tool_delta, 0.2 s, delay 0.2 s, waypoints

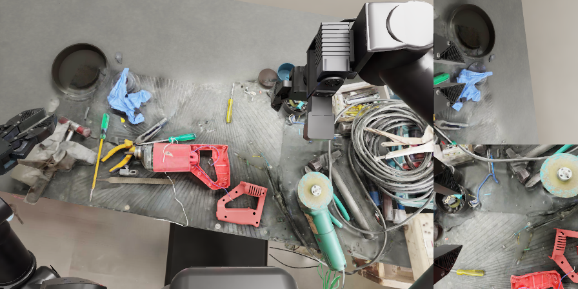R 188 672 227, 0 100 -1, -100 0 8, 70. L -400 645 193, 39 58 72, 89 -3 -46, 27. Camera 866, 0 98 19, 100 0 0

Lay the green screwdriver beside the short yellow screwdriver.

R503476480499499501499 L500500500500500500499
